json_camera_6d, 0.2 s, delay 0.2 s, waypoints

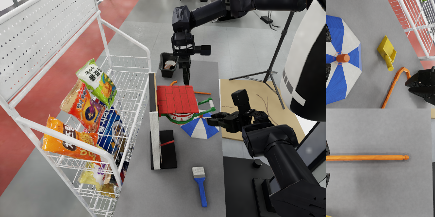R 132 -137 1098, 18 71 69, -16 71 -69, 25. L 206 42 893, -48 -6 87, 82 -37 43, 33. Camera 763, -1 -70 -71
{"right": {"position": [0.132, -0.137, 1.098], "rotation": [0.971, -0.009, -0.239, -0.163, 0.708, -0.687], "gripper": 0.025}, "left": {"position": [0.206, 0.042, 0.893], "rotation": [-0.296, -0.927, -0.232, 0.824, -0.371, 0.429], "gripper": 0.033}}

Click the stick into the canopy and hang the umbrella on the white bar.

{"right": {"position": [0.128, -0.143, 1.110], "rotation": [0.971, -0.008, -0.238, -0.164, 0.704, -0.691], "gripper": 0.024}, "left": {"position": [0.207, 0.035, 0.906], "rotation": [-0.344, -0.904, -0.252, 0.810, -0.422, 0.407], "gripper": 0.034}}
